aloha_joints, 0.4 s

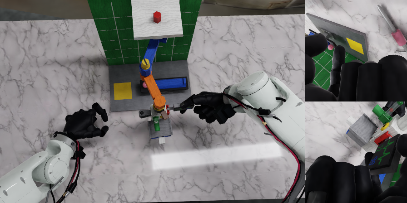R joints -32 -33 15 -91 60 50 27, 421 -123 200, -9 99 -6, -4 5 100, 40, tips -23 -127 201, -9 -176 195, -30 -137 94, -13 -136 82, 2 -128 80. L joints 76 -33 -31 -102 -2 12 20, 406 124 94, -2 -89 -46, 92 16 -35, 19, tips -29 154 183, -19 169 178, -29 139 86, -18 136 76, 1 130 70. Camera 165 -24 1124, 29 0 -96, -2 -100 0
[1.331, -0.577, -0.545, -1.781, -0.032, 0.202, 0.345, 0.19, -0.029, 0.154, 0.183, -0.019, 0.169, 0.178, -0.029, 0.139, 0.086, -0.018, 0.136, 0.076, 0.001, 0.130, 0.070, -0.557, -0.577, 0.254, -1.590, 1.048, 0.865, 0.469, 0.44, -0.023, -0.127, 0.201, -0.009, -0.176, 0.195, -0.030, -0.137, 0.094, -0.013, -0.136, 0.082, 0.002, -0.128, 0.080]

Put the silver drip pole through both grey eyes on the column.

[1.227, -0.554, -0.493, -1.622, 0.196, -0.057, 0.278, 0.27, -0.030, 0.152, 0.183, -0.020, 0.170, 0.179, -0.029, 0.139, 0.085, -0.018, 0.136, 0.076, 0.001, 0.130, 0.070, -0.307, -0.816, 0.023, -1.229, 0.755, 0.688, 0.921, 0.00, -0.023, -0.128, 0.201, -0.010, -0.176, 0.195, -0.030, -0.137, 0.094, -0.013, -0.136, 0.082, 0.002, -0.128, 0.080]
